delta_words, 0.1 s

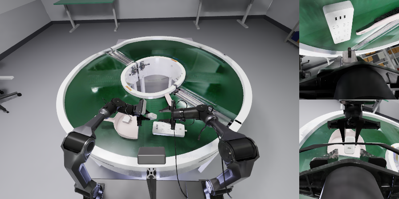R 45 630 455, -91 36 20, 8 -32 94, 49. L -31 658 473, 83 54 12, 8 -32 94, 28. Camera 837, -2 73 68, 100 3 0

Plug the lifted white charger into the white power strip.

R left 24 down 10 away 6 tipnear 1 cw 2 close 1 L close 28
